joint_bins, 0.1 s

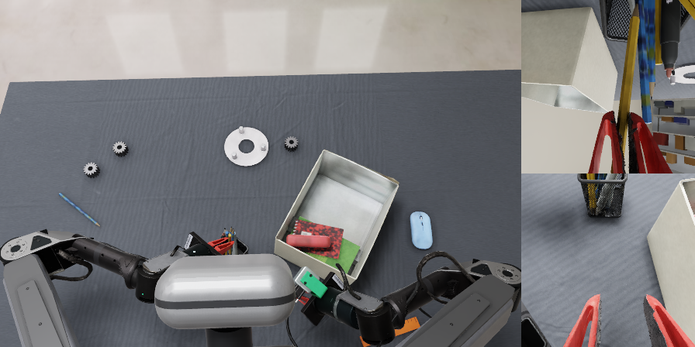R joints 8 121 -5 -68 -86 61, 207 -151 178, 43 48 -76, 75 -66 1, 30. L joints -21 145 -27 65 79 104, 325 25 198, 49 -58 -66, 69 72 -11, 6. Camera 27 -46 1208, 43 -2 -90, -5 -100 0

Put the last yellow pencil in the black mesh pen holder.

128 128 128 128 128 128 86 133 127 126 132 127 131 0
